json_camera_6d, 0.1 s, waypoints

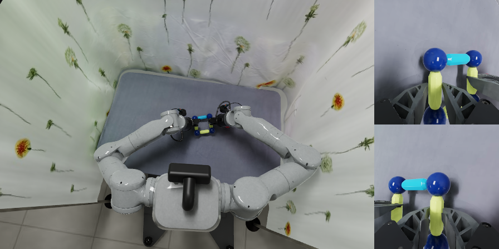R 135 -6 1240, -48 9 87, 87 2 49, 18. L 47 4 1238, 49 5 87, 85 -27 -46, 18. Camera 1216, 1 -31 -95
{"right": {"position": [0.135, -0.006, 1.240], "rotation": [-0.027, -0.996, 0.086, 0.874, 0.018, 0.485], "gripper": 0.018}, "left": {"position": [0.047, 0.004, 1.238], "rotation": [-0.209, -0.962, 0.173, 0.846, -0.267, -0.461], "gripper": 0.018}}

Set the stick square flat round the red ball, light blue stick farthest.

{"right": {"position": [0.148, 0.001, 1.254], "rotation": [-0.011, -0.996, 0.086, 0.876, 0.032, 0.480], "gripper": 0.006}, "left": {"position": [0.059, 0.008, 1.250], "rotation": [-0.194, -0.965, 0.175, 0.848, -0.255, -0.465], "gripper": 0.004}}
